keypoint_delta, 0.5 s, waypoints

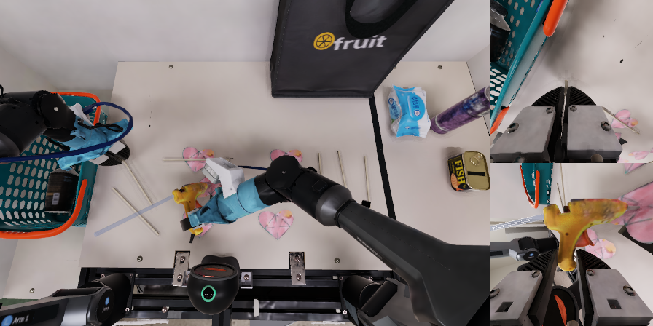R -115 501 11, -76 59 -26, 52 80 29, 32. L -329 550 175, 0 100 0, 79 0 61, 3. Camera 585, -1 96 28, 100 1 0

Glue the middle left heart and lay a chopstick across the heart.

R531470489509523524477472501 L545496486493500496506499495
